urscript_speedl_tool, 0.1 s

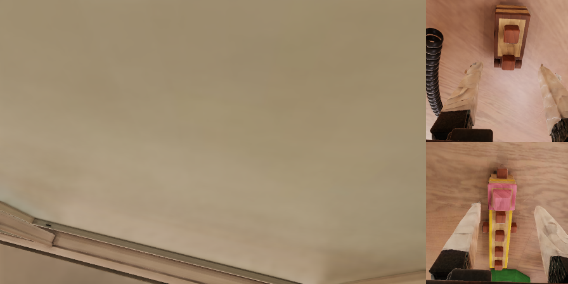R -207 867 319, -17 99 1, 6 0 100, 49. L 691 888 400, -1 100 0, -49 0 87, 48. Camera 952, 0 89 46, 100 0 0

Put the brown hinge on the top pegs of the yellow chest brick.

speedl(in_tool([-0.001, 0.007, 0.007, 0.00, 0.00, 0.00]), a=5) # right
rq_move(129) # right
speedl(in_tool([-0.008, 0.001, 0.072, 0.04, -0.04, -0.05]), a=5) # left
rq_move(131) # left
